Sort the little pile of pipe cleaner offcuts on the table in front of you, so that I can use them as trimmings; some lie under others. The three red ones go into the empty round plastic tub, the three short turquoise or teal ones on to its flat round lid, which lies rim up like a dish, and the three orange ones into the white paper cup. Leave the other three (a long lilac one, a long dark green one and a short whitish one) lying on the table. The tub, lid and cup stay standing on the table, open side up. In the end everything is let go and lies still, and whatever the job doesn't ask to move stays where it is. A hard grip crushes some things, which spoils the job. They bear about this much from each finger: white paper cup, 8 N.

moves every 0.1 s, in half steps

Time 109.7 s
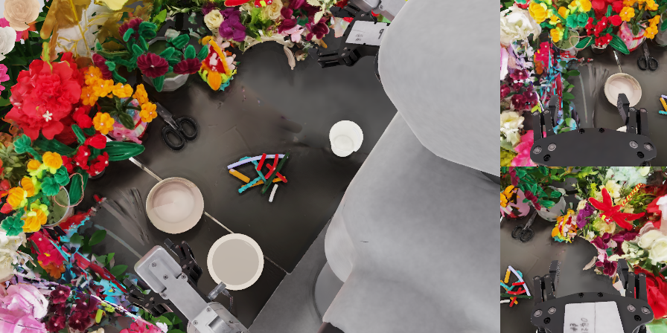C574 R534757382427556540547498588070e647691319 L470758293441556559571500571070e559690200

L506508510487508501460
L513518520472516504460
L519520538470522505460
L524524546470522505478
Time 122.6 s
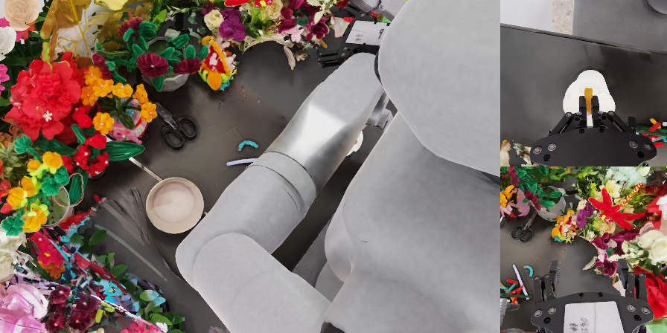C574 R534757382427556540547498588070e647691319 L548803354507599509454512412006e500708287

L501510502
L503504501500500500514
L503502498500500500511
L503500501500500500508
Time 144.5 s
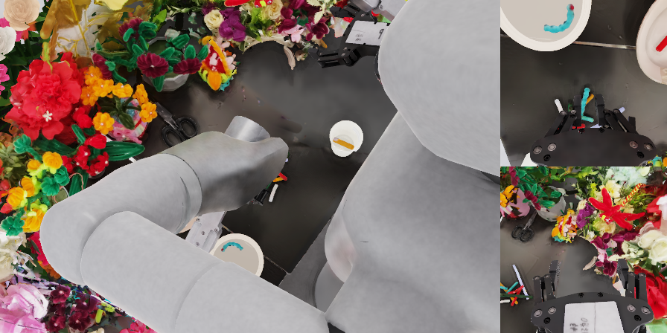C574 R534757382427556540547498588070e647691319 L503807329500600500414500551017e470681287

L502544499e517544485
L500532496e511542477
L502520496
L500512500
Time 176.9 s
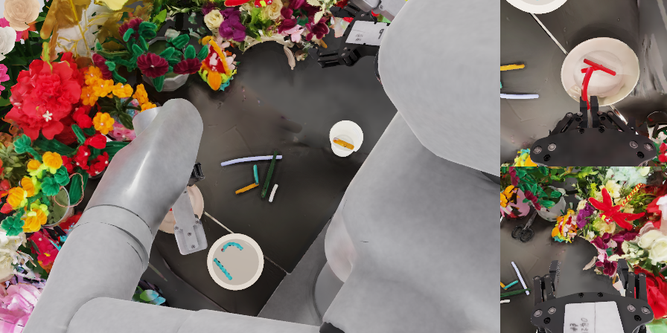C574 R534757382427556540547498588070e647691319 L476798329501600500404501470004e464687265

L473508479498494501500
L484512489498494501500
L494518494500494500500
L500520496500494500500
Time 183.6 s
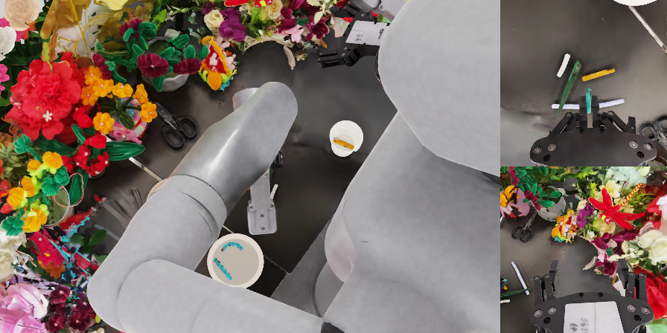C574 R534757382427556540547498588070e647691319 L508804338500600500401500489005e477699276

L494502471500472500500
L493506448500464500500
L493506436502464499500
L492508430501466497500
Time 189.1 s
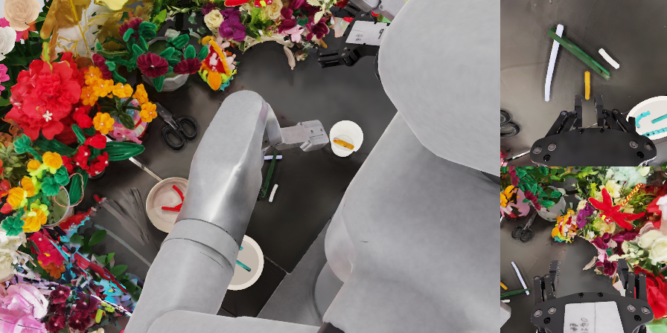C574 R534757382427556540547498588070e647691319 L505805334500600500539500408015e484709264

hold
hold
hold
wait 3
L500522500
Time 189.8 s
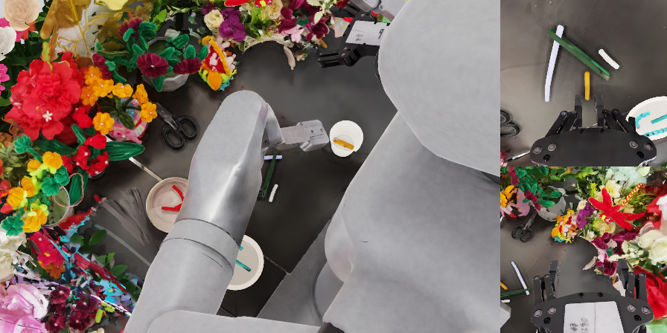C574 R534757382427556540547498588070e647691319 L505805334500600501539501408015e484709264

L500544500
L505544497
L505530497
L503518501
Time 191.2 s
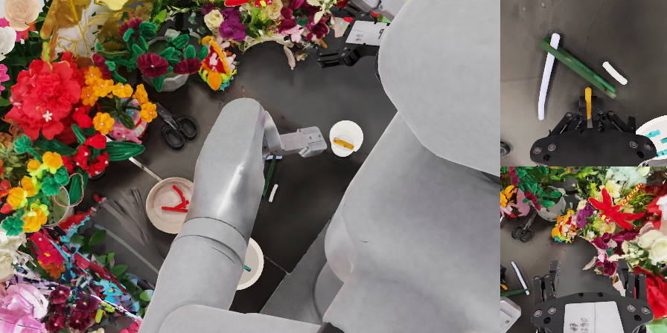C574 R534757382427556540547498588070e647691319 L505813334500600500540500408005e487711266

L504468502e477484500
L505460504e473482502
L507458507
L511460507
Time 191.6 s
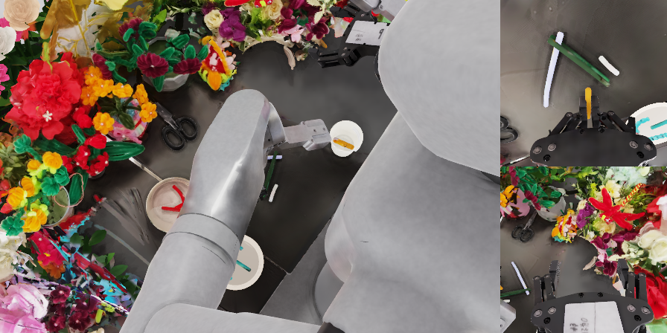C574 R534757382427556540547498588070e647691319 L507805334500600500540500408005e484708266

L509476506
L502492503
hold
hold
L522492510502498499500
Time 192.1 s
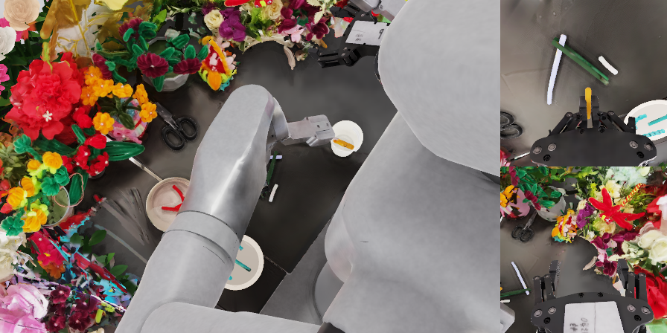C574 R534757382427556540547498588070e647691319 L507803335500600500540500408005e483708267

L545482524505496497500
L566476534506496494500
L567474536504496495500
L568474538504496495500e519500538
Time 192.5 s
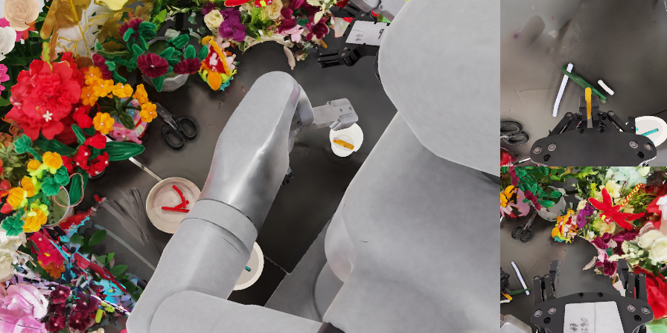C574 R534757382427556540547498588070e647691319 L519799341502600503543501410005e487709271

L572482536504498495500e525502536
L569488535505498497500
L571492531
L571496527503496498500
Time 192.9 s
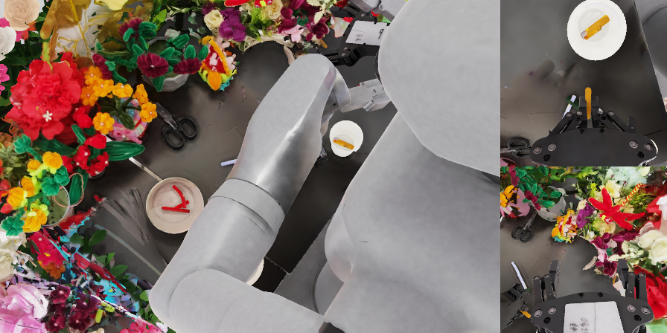C574 R534757382427556540547498588070e647691319 L532796347504600506545503411005e493710277

L564500524
L554502516502498496500
L543502516
L532502511501498497500
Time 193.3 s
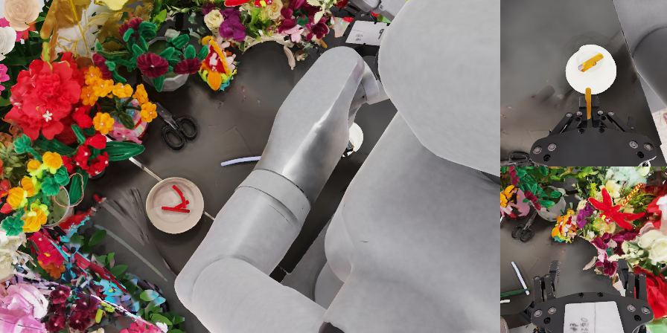C574 R534757382427556540547498588070e647691319 L541797351505600507546504411005e500712280

L526500512502496499500
L521500508
L519500507501498497500
L516500507502498496500
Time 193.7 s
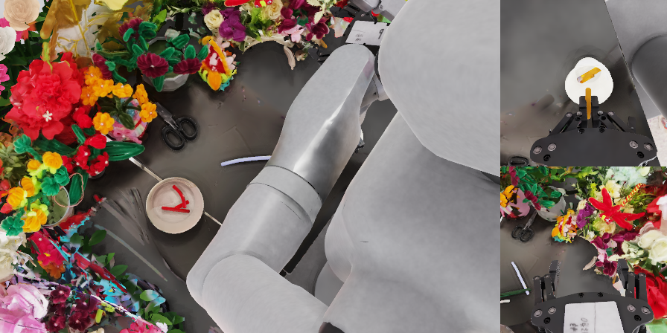C574 R534757382427556540547498588070e647691319 L545797352506599508548504412005e503712281

L514500508
L516500507
L517498508502498499500
L510498505e517508494
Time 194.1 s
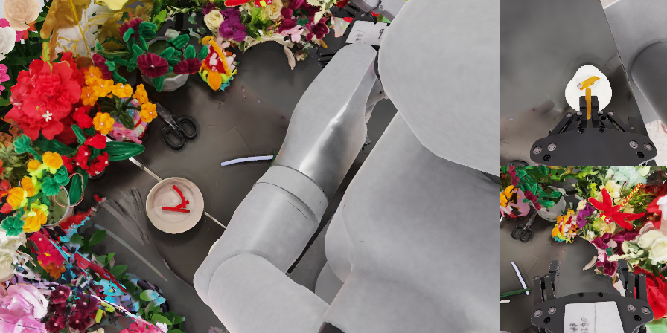C574 R534757382427556540547498588070e647691319 L547797353506599510548505413005e504713281

L507500503e514508492
L507500500
hold
hold
hold
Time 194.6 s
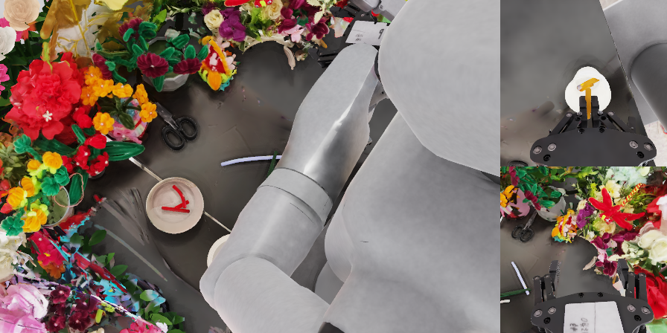C574 R534757382427556540547498588070e647691319 L548797353507599510549505413005e506714281

hold
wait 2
L500506500
L498512501
L498514501
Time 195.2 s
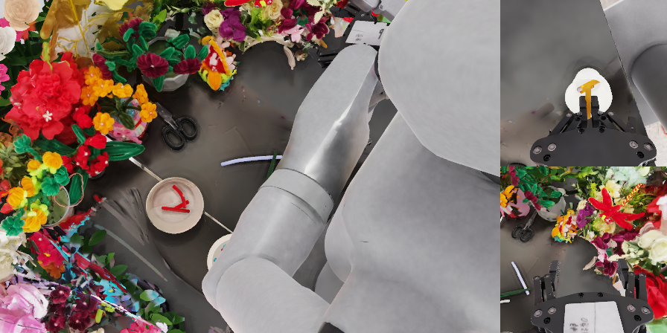C574 R534757382427556540547498588070e647691319 L548798354507599510549505413005e507714281

L500514500
L502514499
L500510500
L501510502
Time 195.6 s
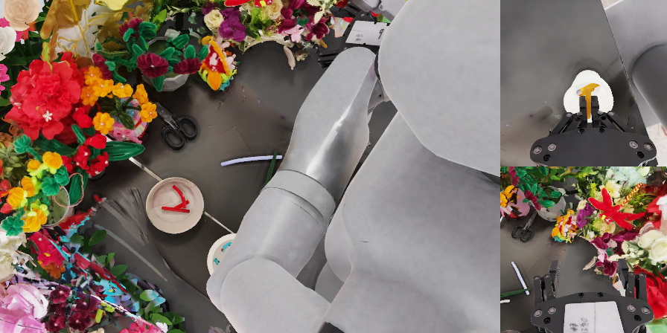C574 R534757382427556540547498588070e647691319 L548800354507599510549505413005e508715280

L501512502e515508493
L502514499e518508491
L502514496
L502514499
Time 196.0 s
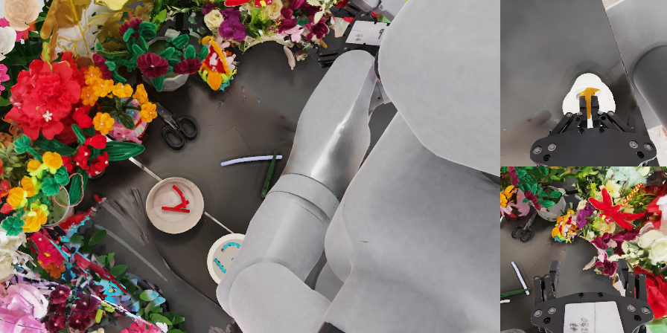C574 R534757382427556540547498588070e647691319 L548803354507599510549505413005e511716279

L500510500
L502506499500498500508
L500502500500498500508
L500502500499500498506
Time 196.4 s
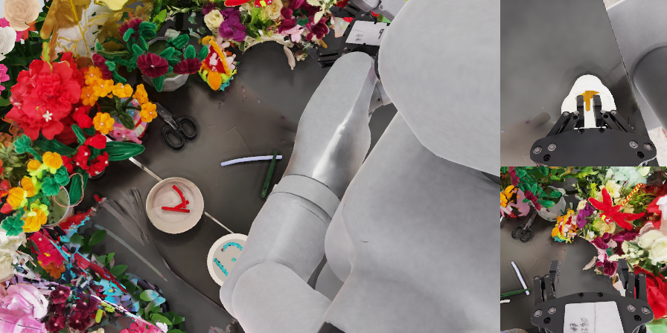C574 R534757382427556540547498588070e647691319 L548804353507599510549505413011e511716279

hold
hold
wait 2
L500480500
L500462500
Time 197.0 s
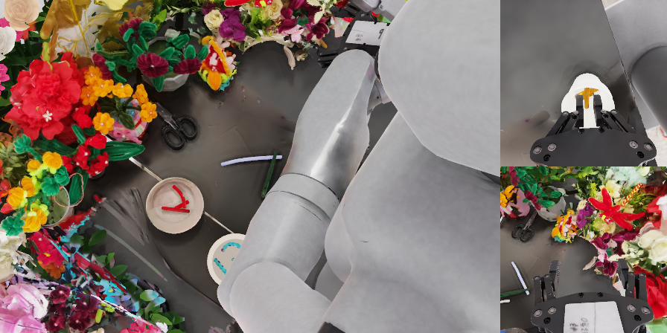C574 R534757382427556540547498588070e647691319 L548802353508599509550504413012e510715280

L499454503503500501528
L498454501503500501528
L500474500501502502519
L498492501
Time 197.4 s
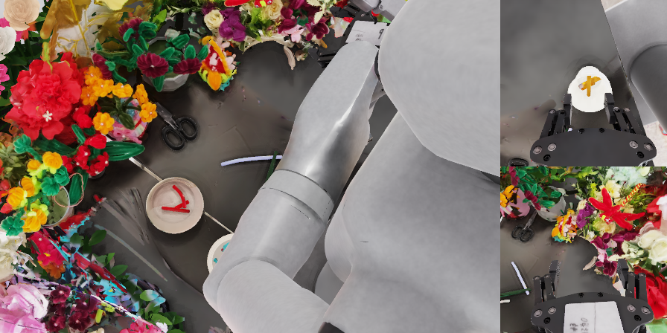C574 R534757382427556540547498588070e647691319 L548795354507599510550505413039e507714280

hold
hold
hold
hold
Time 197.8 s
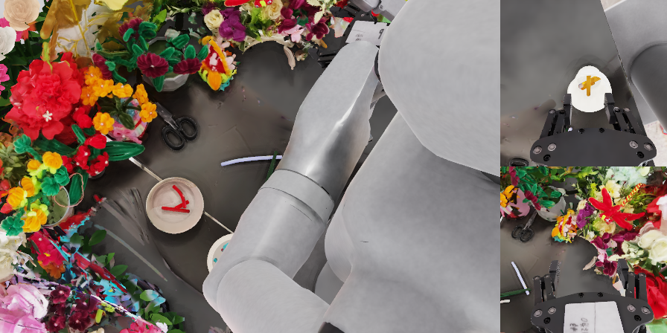C574 R534757382427556540547498588070e647691319 L548795354507599510550505413039e507714280

hold
hold
hold
hold
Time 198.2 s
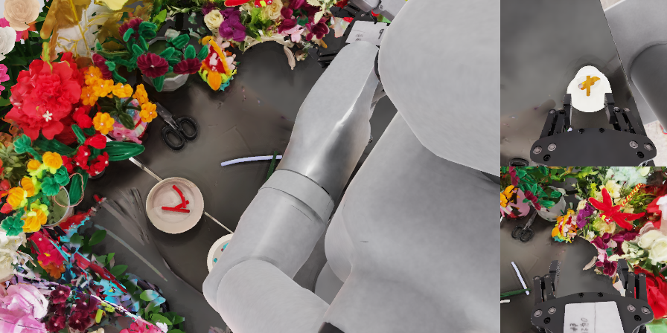C574 R534757382427556540547498588070e647691319 L548795354507599510549505413039e507714280

hold
hold
hold
hold
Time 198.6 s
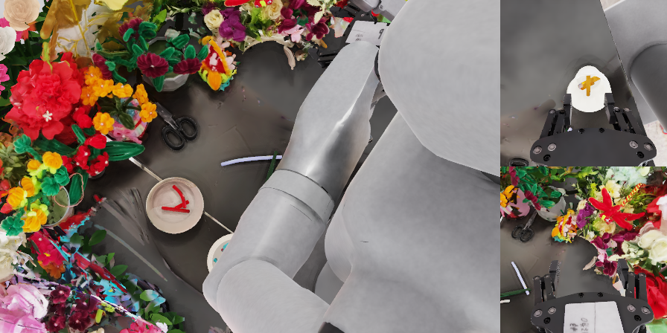C574 R534757382427556540547498588070e647691319 L548795354507599510549505413039e507714280

done
